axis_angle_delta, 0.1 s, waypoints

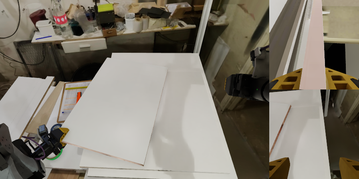R 360 -325 327, 75 -6 -65, -9 -100 -1, 60. L 343 302 33, 78 -62 -7, 8 -2 100, 19. Camera 6 -2 712, 65 1 -76, 1 -100 -1

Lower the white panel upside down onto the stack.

right position: 0.0 0.0 0.0; rotation: -0.64 0.72 0.26 0.5; gripper: 6.0
left position: 0.0 1.0 -0.9; rotation: 0.55 -0.37 0.75 4.9; gripper: 0.0
